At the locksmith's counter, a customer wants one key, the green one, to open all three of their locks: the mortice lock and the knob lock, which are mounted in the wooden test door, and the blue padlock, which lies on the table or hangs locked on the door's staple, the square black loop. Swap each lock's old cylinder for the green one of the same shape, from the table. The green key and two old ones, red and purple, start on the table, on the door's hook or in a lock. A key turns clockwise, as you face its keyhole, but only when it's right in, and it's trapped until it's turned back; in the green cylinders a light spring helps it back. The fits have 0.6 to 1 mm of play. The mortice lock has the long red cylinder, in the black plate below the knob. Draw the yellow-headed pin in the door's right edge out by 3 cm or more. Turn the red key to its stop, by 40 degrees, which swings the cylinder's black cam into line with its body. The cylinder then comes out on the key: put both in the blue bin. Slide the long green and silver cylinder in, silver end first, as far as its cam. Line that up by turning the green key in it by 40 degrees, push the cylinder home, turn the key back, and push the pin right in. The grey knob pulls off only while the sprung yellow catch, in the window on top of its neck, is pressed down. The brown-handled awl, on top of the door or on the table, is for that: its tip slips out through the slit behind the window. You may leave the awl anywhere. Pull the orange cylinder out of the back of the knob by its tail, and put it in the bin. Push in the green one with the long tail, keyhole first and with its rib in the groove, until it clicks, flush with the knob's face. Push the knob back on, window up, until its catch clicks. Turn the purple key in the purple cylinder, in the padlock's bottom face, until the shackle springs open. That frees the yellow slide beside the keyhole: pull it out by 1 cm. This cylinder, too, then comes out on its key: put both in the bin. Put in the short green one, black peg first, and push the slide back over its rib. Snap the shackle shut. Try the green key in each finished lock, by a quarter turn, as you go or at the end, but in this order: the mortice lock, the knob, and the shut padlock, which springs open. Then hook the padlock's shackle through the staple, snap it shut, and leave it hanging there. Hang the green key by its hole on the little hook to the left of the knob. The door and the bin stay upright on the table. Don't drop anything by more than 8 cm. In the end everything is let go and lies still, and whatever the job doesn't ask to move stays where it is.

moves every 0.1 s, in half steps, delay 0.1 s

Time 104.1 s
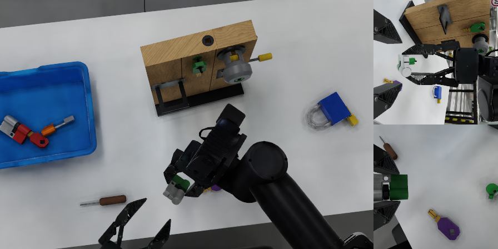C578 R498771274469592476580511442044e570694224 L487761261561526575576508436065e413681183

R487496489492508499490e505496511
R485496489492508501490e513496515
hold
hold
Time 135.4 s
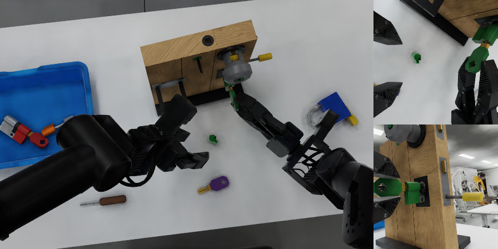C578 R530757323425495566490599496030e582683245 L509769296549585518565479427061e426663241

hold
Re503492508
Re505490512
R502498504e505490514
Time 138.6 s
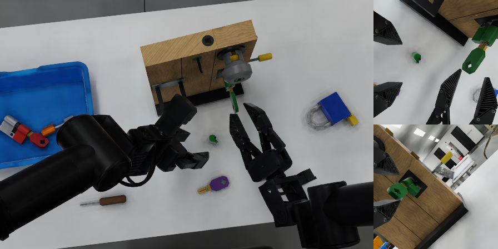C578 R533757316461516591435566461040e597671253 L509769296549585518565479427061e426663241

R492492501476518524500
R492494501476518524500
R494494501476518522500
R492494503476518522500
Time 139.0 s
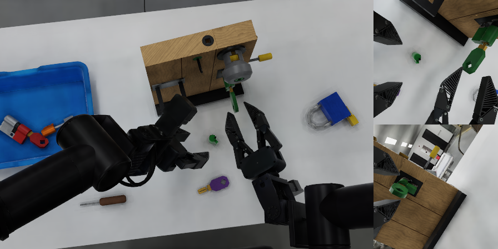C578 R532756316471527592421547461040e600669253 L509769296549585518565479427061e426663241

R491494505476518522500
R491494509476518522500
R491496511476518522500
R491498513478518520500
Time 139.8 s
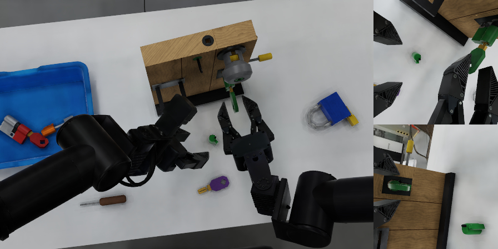C578 R530757320482549585404512473040e602667254 L509769296549585518565479427061e426663241

R495504512485512515500e505504494
R497504508491508509500
hold
R500504496
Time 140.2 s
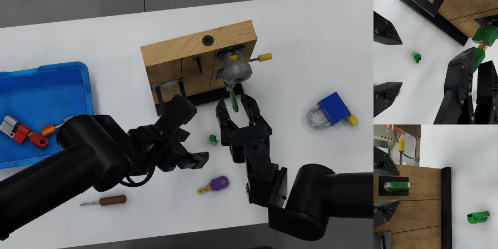C578 R529757322483554582402502478040e603667253 L509769296549585518565479427061e426663241

hold
hold
R504508496500498504486
R508512497501498508486
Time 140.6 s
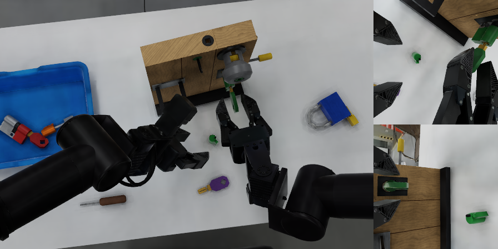C578 R529758322482555582403502478039e603667253 L509769296549585518565479427061e426663241

R514514499503498506489
R510512497502498504495
R506508497
R502504498
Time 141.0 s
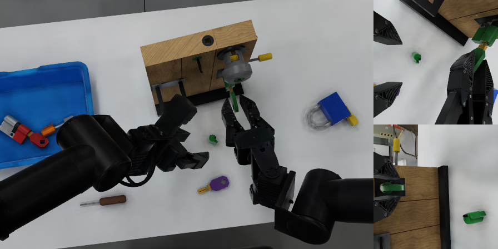C578 R530759322479553582403498476027e605669251 L509769296549585518565479427061e426663241

R500502500500500500474
R500500500500500500474
R498500498500500500482
R500500498500500500493
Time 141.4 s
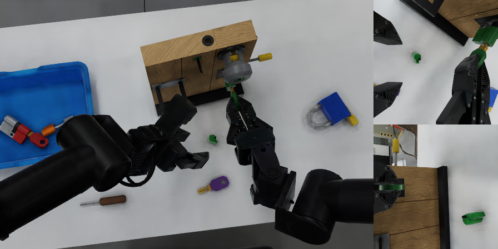C578 R530760322479553582403498476008e605669251 L509769296549585518565479427061e426663241

R500500500500500500493
R500500500500500500493
R500498502496498498493
R500494504493496493493
R499494508494496495493
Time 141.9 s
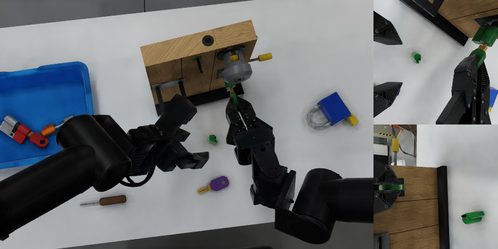C578 R530759321479554581403498476008e605668251 L509769296549585518565479427061e426663241

R497496512
R499498508
R499498506
R500498504
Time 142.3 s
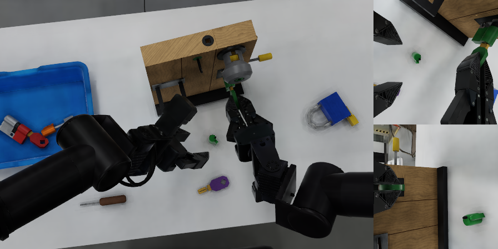C578 R530759322478556580403499474008e605666253 L509769296549585518565479427061e426663241

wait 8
R498498502498500500493
R498496502496500500493
R498496502493500515493
R498496502491500529493
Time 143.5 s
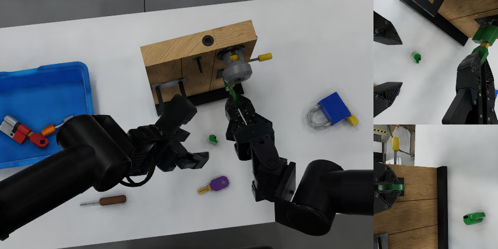C578 R530759323477558578403497474008e606666253 L509769296549585518565479427061e426663241

R498496502491500533493
R498496502493500533493
R498496502493500533493
R498496502491500535493
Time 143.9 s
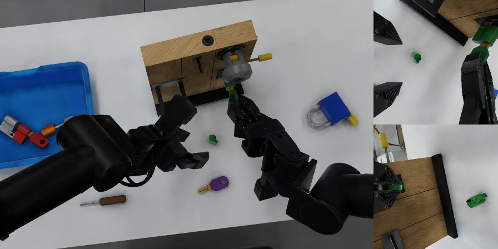C578 R530759323463556574407473475008e611666249 L509769296549585518565479427061e426663241

R498496502491500533493
R498496502493502533493
R498496502493502533493
R502500496491500533493
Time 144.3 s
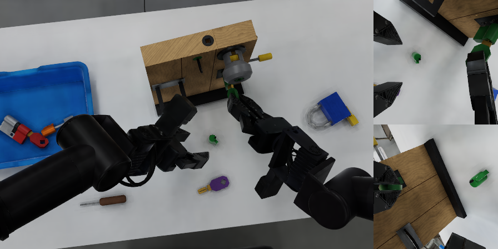C578 R529758323450550571417449478008e614668245 L509769296549585518565479427061e426663241

R502500496491500533493
R502500498491500533493
R500502504496500518493
R499502510
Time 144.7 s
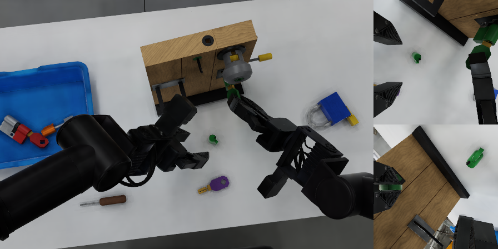C578 R529758323439541568431430481008e615670242 L509769296549585518565479427061e426663241

R497500512
R497498514
R497498510
R498498504
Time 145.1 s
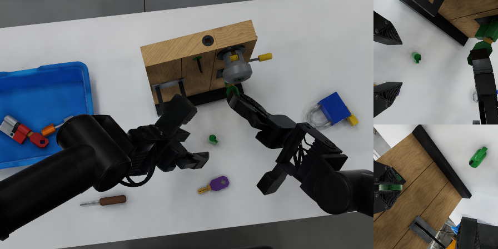C578 R528759325439541568432430481008e614671243 L509769296549585518565479427061e426663241

hold
hold
R497498508
R495498516
R494498518498498502493
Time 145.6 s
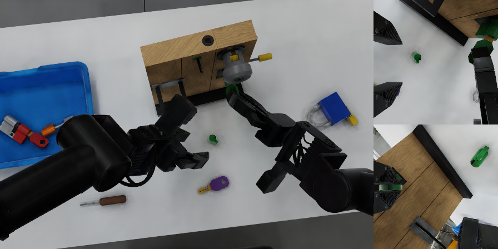C578 R528759326439541568432430481008e613671243 L509769296549585518565479427061e426663241

R494496518
R497498512503500484493
R498500504507500470493
R500498502509500467493
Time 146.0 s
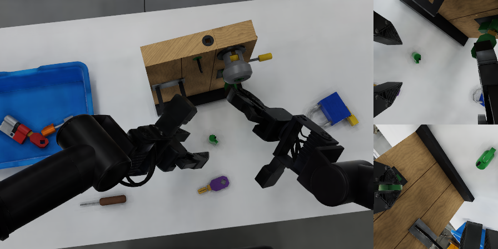C578 R527759328442544568427435480008e612670245 L509769296549585518565479427061e426663241

R500496502509500467493
R500496502509502467493
R500498502509500467493
R500498502509500467493
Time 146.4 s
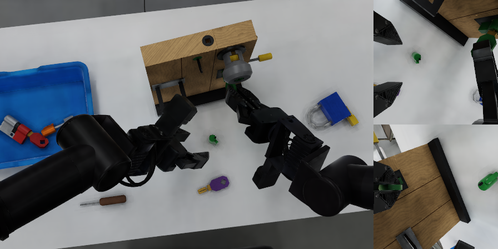C578 R528759328455553571413457477008e611667249 L509769296549585518565479427061e426663241

R500496502509500467493
R498496502509500467493
R498498502511500467493
R498498502511498467493
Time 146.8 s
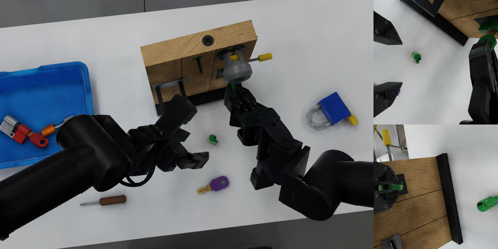C578 R528759328470558575405482476008e607665253 L509769296549585518565479427061e426663241

R498496502509498465493
R498496502506500480521
R496496502502498496521e498506496
R500500500500500500518e505506492
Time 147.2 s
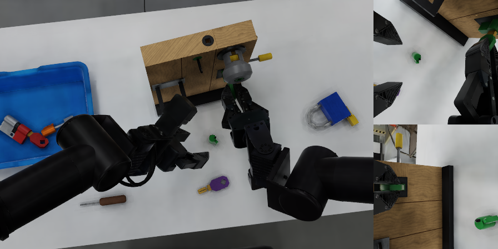C578 R528758329480558579403500475016e602664256 L509769296549585518565479427061e426663241

R505506494498502500507
R503506494
R501506494
R500504496
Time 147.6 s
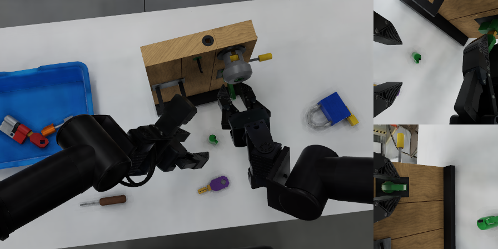C578 R528758329480558579403500475028e603665255 L509769296549585518565479427061e426663241

R500504496
R507478467
R516452437
R510464457
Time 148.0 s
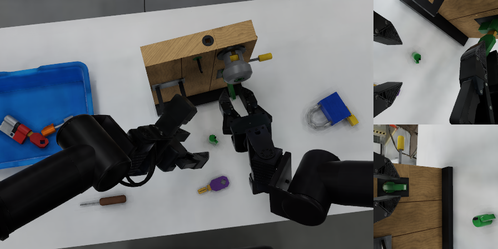C578 R529756324481559578403501475028e605664255 L509769296549585518565479427061e426663241

R501486490
R500496504
R500496502
R500496502
R500496502
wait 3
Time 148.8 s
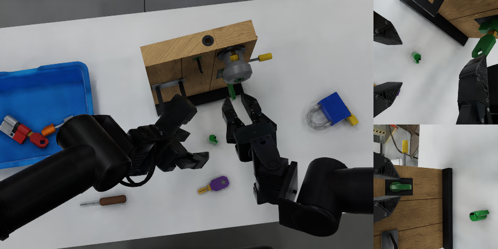C578 R530752321480559578403500475028e609662254 L509769296549585518565479427061e427663241

hold
R517490508497508512495 L507518507508508501494
R533482513496518526495 L513538513518518502494
R545478516495522530490 L517552508520522504489
R541482510493522530492 L516554505520522506492
R543480514493522530489 L517552508520522504489
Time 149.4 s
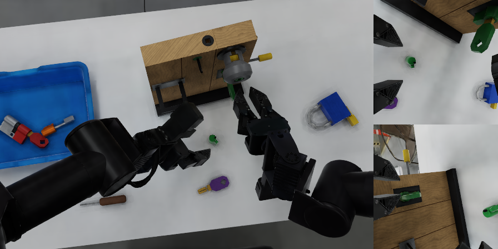C578 R536748324479557579402483487021e615661250 L511776300550584523555490417053e431666241

R541480514495522530492 L517552508520522504492
R543484516495522530492 L508534501512512503495
R539488514493522532495 L503514492
R537492517495522532490
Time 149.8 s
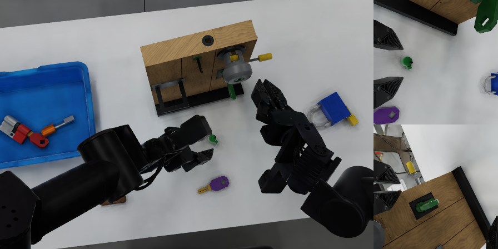C578 R544744327479556580408461503010e621661245 L514783301551582526545500411044e437670241

R534496519495520530492
R530510521493520530500
R530514525495522530500
R524524526495520528500
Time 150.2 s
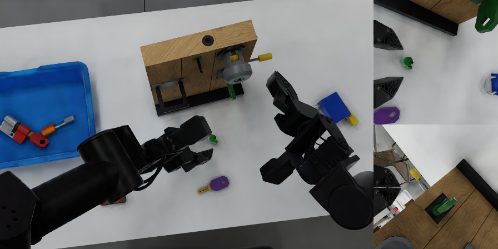C578 R551744332479554582421442518000e623662242 L514783301551582527545501411044e437671240

R516532528493518528500
R515534530493520530500
R515534532495520532500e481534484
R515538530495518532500
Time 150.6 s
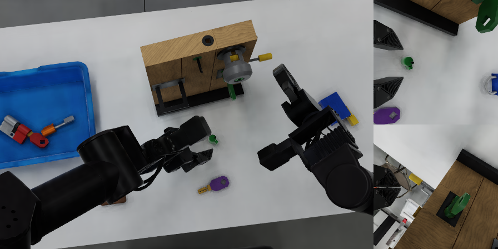C578 R555749338479552583438427530000e620667240 L514784301551582527545501411044e437671240

R519540530493520532500
R519538530493520530500
R515534532493518530500
R515538532493518532500
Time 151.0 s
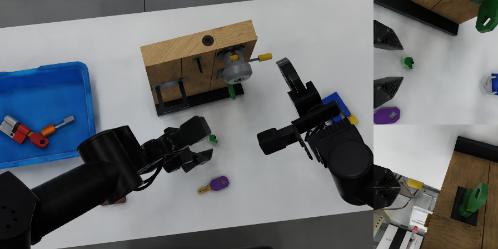C578 R558757345478551583461417540000e616673238 L514784301551582527545501411044e437671240

R517538536495520532500
R511538535496516526500
R505536537494514522500
R493526532497508512500
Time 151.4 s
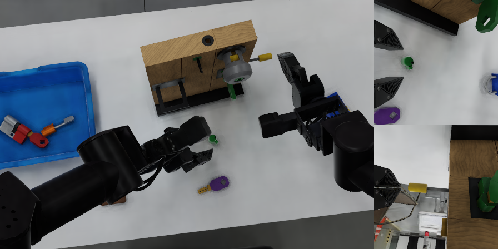C578 R561764352478549584484413547000e608677240 L514784301551582527545501411044e437671240

R483516531
R475506514
R474498500
R478494494
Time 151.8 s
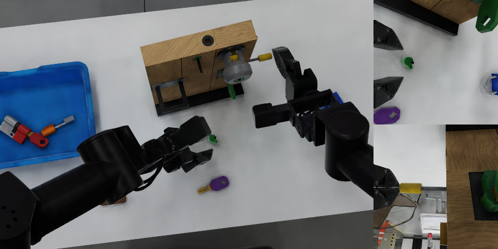C578 R558767356478549584488413548000e601679243 L514784301551582527545501411044e437671240

R477496492
R475498490
R471502487
R469502487
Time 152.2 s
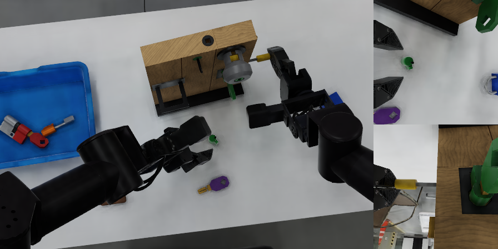C578 R554765355479549585488413547000e601679242 L514784301551582527545501411044e437671240

R473504488
R479504490
R485504493
R487502493
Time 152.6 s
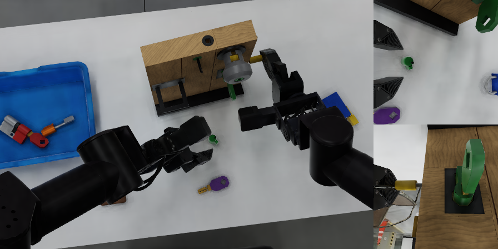C578 R550765354478549585488413547000e600680242 L514784301551582527545501411044e437671240

R485502493
R481504492
R481504492
R489504493
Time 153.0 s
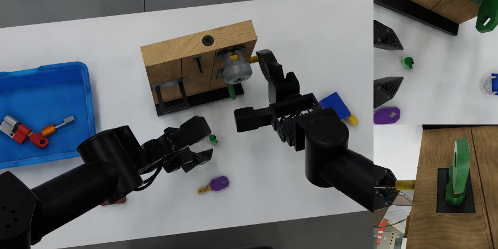C578 R548765353478549585488413547000e599680242 L514784301551582527545501411044e437671240

R494504495
R496504496
R494504495
R494504495
R494504495
R496502496
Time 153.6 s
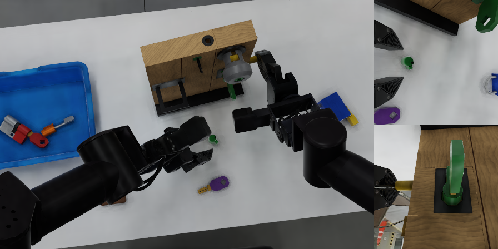C578 R547765353478549585488413547000e599680242 L514784301551582527545501411044e437671240

R496502498
R496500498
R496500498
R496500500
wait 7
R513490487 L513524507500508500500
R528480474 L527546512500518500500
R532472457 L529546509500512500500
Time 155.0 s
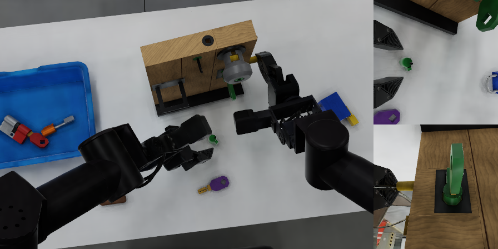C578 R548764351477549584488413548000e601680241 L515786303552581525541501409044e441672240

R533468447 L526536506
R527482468 L514520501
R521496492 L506506499
R520498506 L500500500500500500460
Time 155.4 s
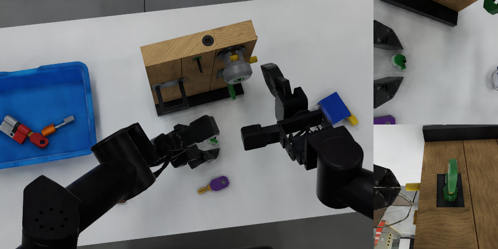C578 R549760343476549584488413548000e611678236 L519792303553581523538501408044e452676240

R522498506 L500500502500500500460
R522498506 L500498502500500500466
R522500506 L500500500500500500474
R514500503 L500500502500500500474
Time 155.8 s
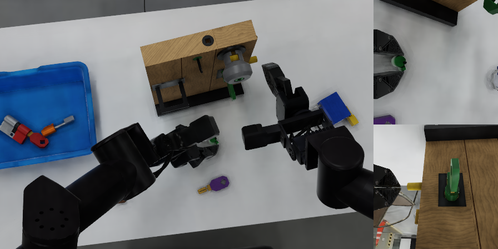C578 R551760343477549584488413548000e611678236 L519792303553581523538501408026e452676240

R508500503 L500500502500500500474
R501496490499508514514 L493476493
R492490475497516528509 L485452487
R485492467495518534513 L477450490508508501490
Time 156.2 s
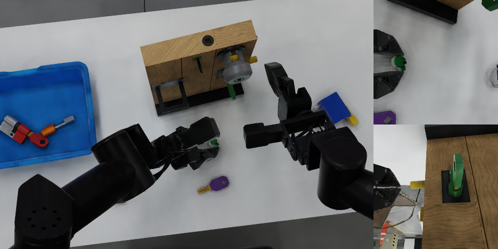C578 R551759342478548585496412548005e611679234 L518790301553582522538500408026e448675240

R485494465495518534507 L475464490514516503490
R485492467495518534512 L479482484518524506490
R483492464495518534509 L483488486522528506490e469494489
R483490466495518534511 L485494489522528504490e475500488
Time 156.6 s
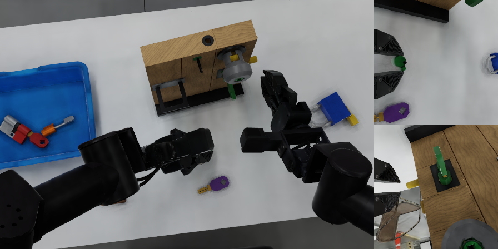C578 R549757336478545587523416549017e613682227 L514784299554581524525512404026e437670241

R481492466495518534507 L489498485520528504490
R483490466495518534505 L486504483522528506490
R481490464495516536500 L487500489522528506490
R483490466497516536500 L485500489522528506490
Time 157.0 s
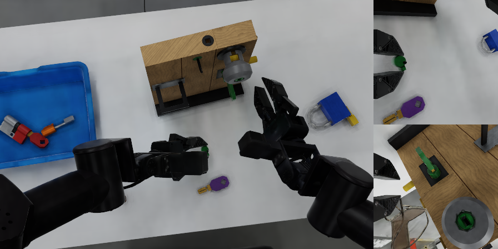C578 R546754329479543588549427547026e613685220 L512783296557579525503528404026e433670239

R485492467495516536500e490518451 L487498493524528506490
R483494466495516536500e486520451 L483500492524528506490
R483496468495518536500 L485500493524528506490
R480500472495516536500 L483500492523528508490
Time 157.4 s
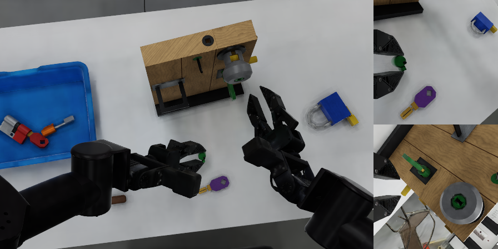C578 R543752323479540589571444542026e611688211 L511783293559576526482544412026e432668240

R478500478495516536500 L485500493524528506490
R479506484495516536500 L487498493524528506490
R475508488495514536500 L485500491523526508490
R473514491495514536500 L489496491524526506490e488494499
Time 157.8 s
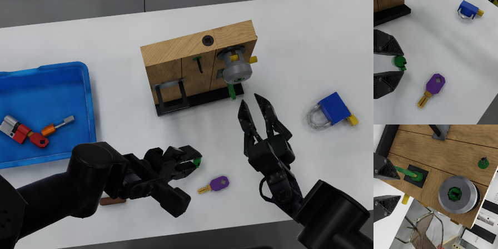C578 R538752320479537590587466534026e606691205 L508783291561575527462557427026e431667240

R470516495495516536500 L489498489524528506490e488496497
R468518497495516536500 L489498491524526506490
R466518499495514536500 L489500485524526506490
R480512500496508520500 L489498489526526506490
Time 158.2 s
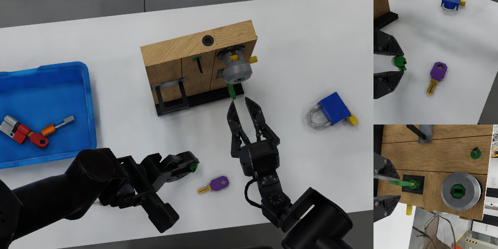C578 R532754319479534592596491525026e598695202 L506783289563573528446566447026e429665240

R496506500500504504500 L487498489526526506490
L489498489526526506490
L487498491526526506490
L487498489524526506490
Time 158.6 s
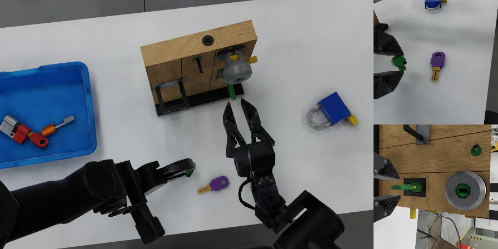C578 R530756319480534592597496523026e594696201 L504783286565570529435571473026e428664241

L487498489523526508490
L489498489525526508490
Re509498511 L489498489526524506490
Re511496511 L487500487526524506490
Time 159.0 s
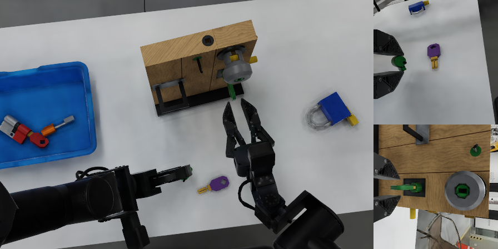C578 R530756319480534592597496522026e594696202 L502783284567568529429570499026e426662241

L487500487525526508490
L487500487525524508490
L489498489528524507490e489502491
L487500485528524507490
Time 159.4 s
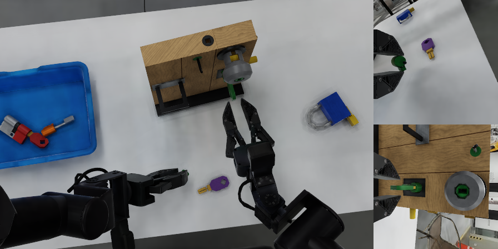C578 R530756319480534592597496523026e595696203 L499782282569566530427563527026e425662241

L486504483525522508490
L486504481523524508490
L488502483525524508490
L485502489527524509490
